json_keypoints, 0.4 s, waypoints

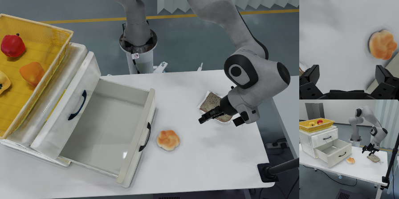R 646 215 121, -5 -45 -89, 29 -86 42, 85. Camera 939 -54 862, -50 5 -87, 16 99 -3
{"arm": {"points": [651.7, 268.9, 227.6, 630.3, 259.9, 98.7, 660.9, 169.6, 142.6]}}

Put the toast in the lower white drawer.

{"arm": {"points": [611.1, 354.5, 233.0, 575.4, 386.8, 111.3, 644.5, 308.4, 115.1]}}
